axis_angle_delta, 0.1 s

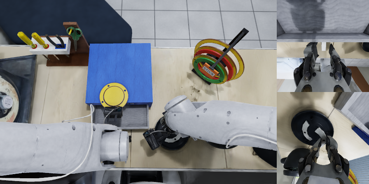R 306 -89 49, 0 0 -100, 84 54 0, 14. L 247 113 48, 11 0 -99, 3 -100 0, 34. Camera 240 37 753, 28 0 -96, 1 -100 0

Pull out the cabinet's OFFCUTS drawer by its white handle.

right position: 0.0 0.0 0.0; rotation: 0.24 0.79 0.57 0.1; gripper: 0.7
left position: -0.1 -0.1 0.0; rotation: 0.01 -0.09 -1.00 0.5; gripper: 3.5
